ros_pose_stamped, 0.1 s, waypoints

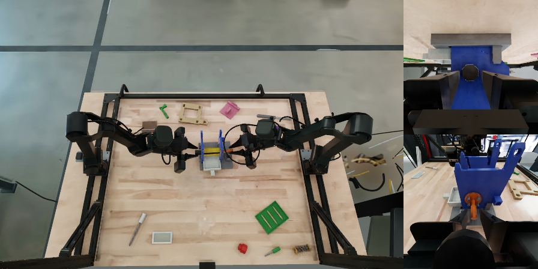R 66 -110 67, -6 87 -50, 100 6 -2, 22. L 58 46 66, 3 -89 -46, 100 4 0, 31. Camera -302 28 1027, 42 -1 -91, 0 -100 1
right_pose: {position: {x: 0.0661, y: -0.1102, z: 0.0675}, orientation: {x: -0.597, y: -0.626, z: -0.340, w: 0.369}}
right_gripper: {position: 0.0217}
left_pose: {position: {x: 0.0582, y: 0.0460, z: 0.0660}, orientation: {x: 0.592, y: 0.617, z: -0.361, w: 0.373}}
left_gripper: {position: 0.0307}

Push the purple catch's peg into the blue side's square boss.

right_pose: {position: {x: 0.0665, y: -0.1164, z: 0.0705}, orientation: {x: -0.595, y: -0.628, z: -0.339, w: 0.369}}
right_gripper: {position: 0.0222}
left_pose: {position: {x: 0.0578, y: 0.0531, z: 0.0692}, orientation: {x: 0.595, y: 0.614, z: -0.362, w: 0.372}}
left_gripper: {position: 0.0314}
